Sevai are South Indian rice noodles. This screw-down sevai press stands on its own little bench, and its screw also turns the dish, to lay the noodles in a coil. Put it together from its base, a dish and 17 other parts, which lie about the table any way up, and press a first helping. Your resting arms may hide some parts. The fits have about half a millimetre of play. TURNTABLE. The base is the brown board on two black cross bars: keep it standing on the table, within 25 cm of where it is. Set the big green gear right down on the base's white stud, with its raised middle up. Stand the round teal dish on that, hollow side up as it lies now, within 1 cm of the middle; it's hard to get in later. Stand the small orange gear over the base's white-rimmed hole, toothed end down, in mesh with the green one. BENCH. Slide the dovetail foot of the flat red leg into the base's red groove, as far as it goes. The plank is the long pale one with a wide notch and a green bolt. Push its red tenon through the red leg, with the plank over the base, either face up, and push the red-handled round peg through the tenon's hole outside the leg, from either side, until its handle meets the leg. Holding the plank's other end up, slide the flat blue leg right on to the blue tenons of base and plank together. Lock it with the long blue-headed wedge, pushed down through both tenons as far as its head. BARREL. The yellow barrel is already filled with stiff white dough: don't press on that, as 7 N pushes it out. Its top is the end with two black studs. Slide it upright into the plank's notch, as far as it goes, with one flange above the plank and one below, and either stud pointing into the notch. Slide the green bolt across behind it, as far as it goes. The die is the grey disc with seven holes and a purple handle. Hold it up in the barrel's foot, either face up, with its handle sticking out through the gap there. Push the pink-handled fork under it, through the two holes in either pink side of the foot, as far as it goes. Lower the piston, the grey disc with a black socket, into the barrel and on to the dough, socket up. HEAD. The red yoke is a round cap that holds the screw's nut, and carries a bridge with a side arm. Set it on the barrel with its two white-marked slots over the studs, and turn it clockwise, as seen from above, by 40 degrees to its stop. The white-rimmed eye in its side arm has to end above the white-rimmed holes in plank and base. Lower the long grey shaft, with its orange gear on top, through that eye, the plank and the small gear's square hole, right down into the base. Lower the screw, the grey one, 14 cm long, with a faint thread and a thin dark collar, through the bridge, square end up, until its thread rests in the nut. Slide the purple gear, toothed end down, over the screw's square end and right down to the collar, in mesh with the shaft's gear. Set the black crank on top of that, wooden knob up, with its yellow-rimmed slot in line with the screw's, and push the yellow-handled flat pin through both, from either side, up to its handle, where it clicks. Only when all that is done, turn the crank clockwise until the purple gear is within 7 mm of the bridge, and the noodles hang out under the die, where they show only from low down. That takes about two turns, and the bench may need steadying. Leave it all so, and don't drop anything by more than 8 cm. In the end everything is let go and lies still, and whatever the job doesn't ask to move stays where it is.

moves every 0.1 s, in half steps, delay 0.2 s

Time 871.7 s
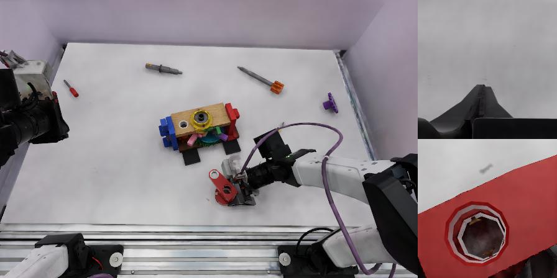C563 R516671294417550475473503596062 L419624323494572569600500509000

R497502511507502502490
R499502511506502501490
R499502511
R499502511
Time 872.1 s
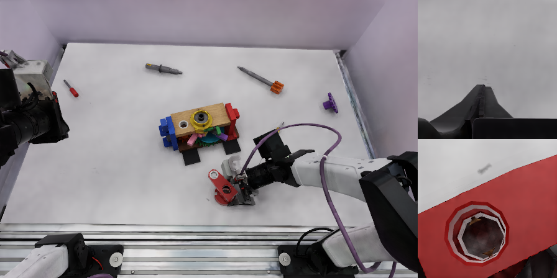C563 R516672294417549476473501596062 L419624323494572569600500509000

R500502508
R500502508
R501502506
R503504503
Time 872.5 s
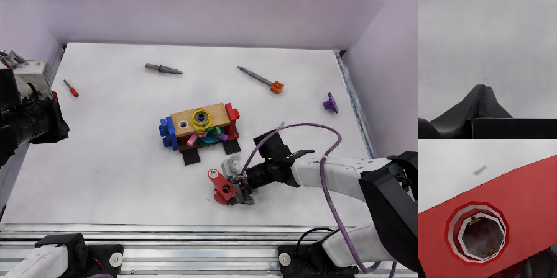C563 R516672295416549476473499596062 L419624323494572569600500509000

R503504503
R502502501
hold
hold
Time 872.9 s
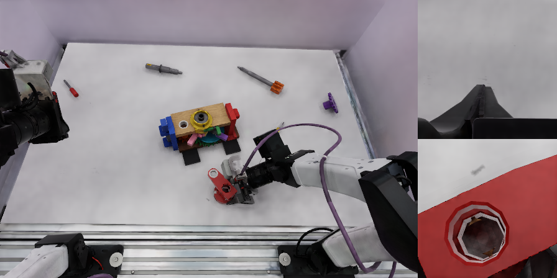C563 R516672295416549477473499596062 L419624323494572569600500509000

hold
R500500500
R500500500500500500514
R500500500500500500513
R500500500500500500512
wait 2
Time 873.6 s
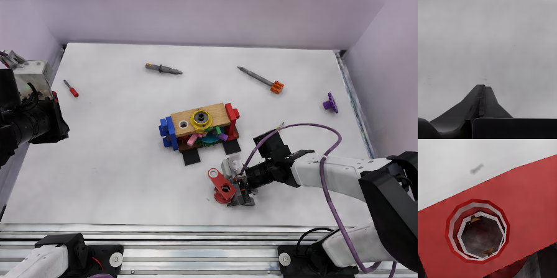C563 R516672295416550477473499596073 L419624323494572569600500509000

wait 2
R506494501
R515490502
R526482506
R531476507
R527470508
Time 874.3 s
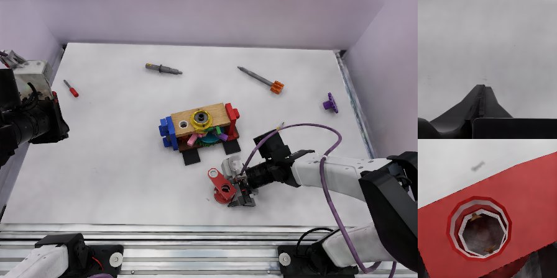C563 R517672295417550477473500596074 L419624323494572569600500509000

R518470506503496505500
R513470503503494505500
R511470503502494508500
R512468505502496508500
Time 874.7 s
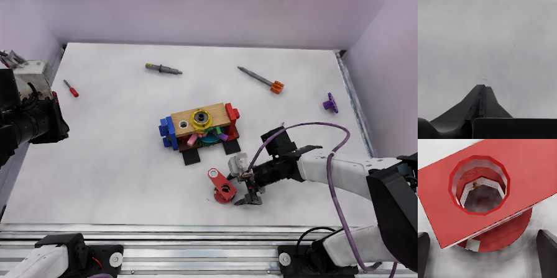C563 R521671296417552478474501597074 L419624323494572569600500509000

R512468507502496508500
R511468503500496508500
R505468503500496508500
R498470500500496510500
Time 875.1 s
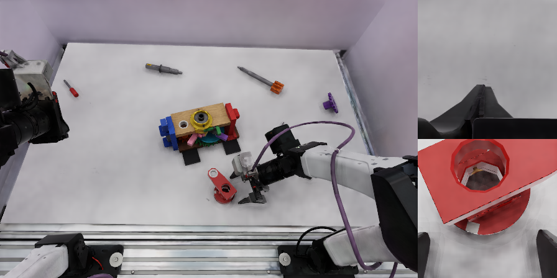C563 R524670297418553478474500597074 L419624323494572569600500509000

R496474499500496510500
R494474501500498510500
R492474502500498510500
R493474504500498510500
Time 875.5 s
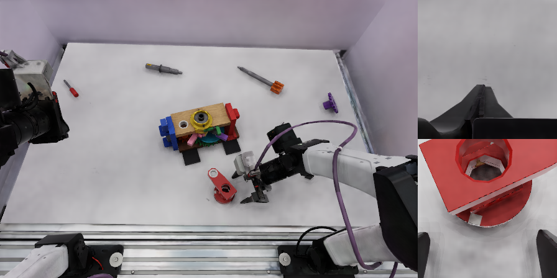C563 R525670297418553477473500596074 L419624323494572569600500509000

R493476504500500508500
R495482503501500506500
R498492499
hold
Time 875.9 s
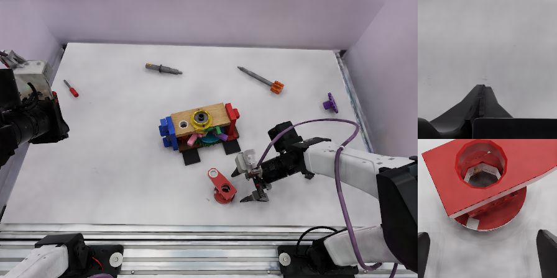C563 R524667298417550477472499596074 L419624323494572569600500509000

hold
R502504500
R502504500
R502504500
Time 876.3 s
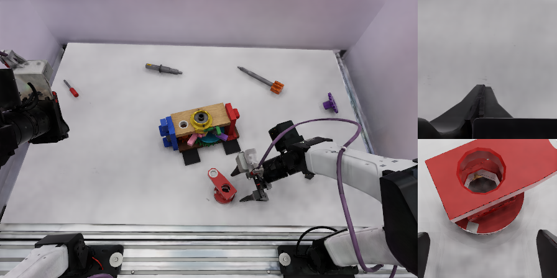C563 R524666298416549477472498596074 L419624323494572569600500509000

R502504500
R502504500
R502504500
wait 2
R511494501 L510492498499506502540
R520486505499504496500 L517484496497512503540
R528476512499506494500 L535476491493524506540
R531468515502506493500 L552470487492536508540
R531464519504506493500 L567472481488546509536
R533468519504506491500 L574480474486552510523
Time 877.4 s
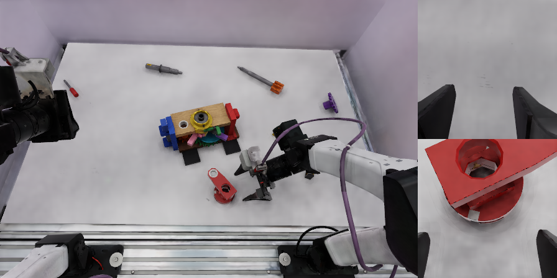C563 R527665299416550479475500597074 L422622322496572569600501505048

R534472520503506489500 L575486471484554510500
R534476520501508485500 L577490469484556510500
R536476522502508485500 L577494469484556510500
R537474524502508485500 L577496469484556510500
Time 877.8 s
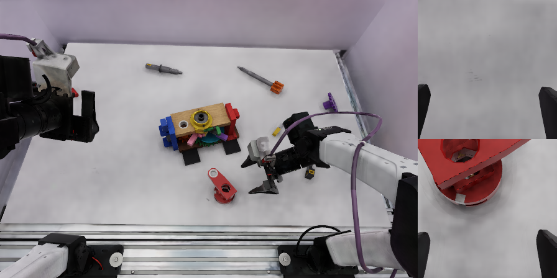C563 R531659303415550483480499598074 L432618321508575565598505482078

R543470533502512483500 L576500467486558510500
R545466542502516481500 L576502467486558510500
R550464554501520477500 L570504468488554509500
R551466564500524475500 L563504472490550509500
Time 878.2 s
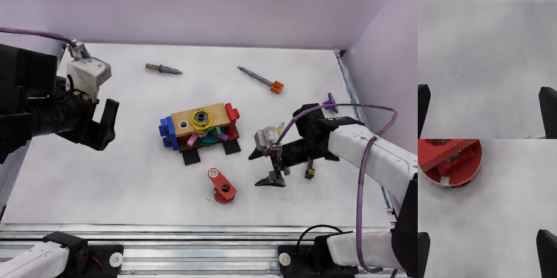C563 R535655308416554489486500599074 L444617318521580557590508457078

R550470562498526476500 L556506476491544506500
R547480567494528477460 L552506477493540506500
R545490573490530478460 L552506477493540504500
R542496580488532478467 L554506476495542503500
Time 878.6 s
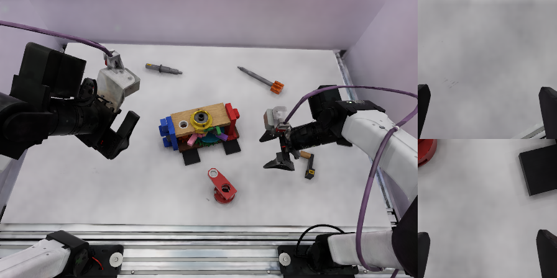C563 R541647318419559500497495600069 L453619315529583548578509438078

R540502587490534478494 L554508478495542503500
R539504589493534479500 L556510478495542503500
R536506596495534481500 L556510478494542501500
R534510605498532482500 L556512478494542501500
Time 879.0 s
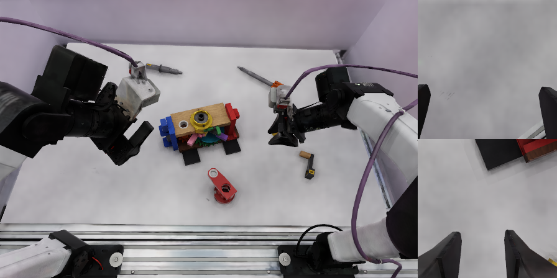C563 R546645330424565509510499599031 L460621313534585540565509425078

R536512611500532482500 L557512480494542501500
R534514611502532483500 L559512479494542501500
R534516611504532483500 L561514481496544499500
R532518612504532484500 L561516479496544499500
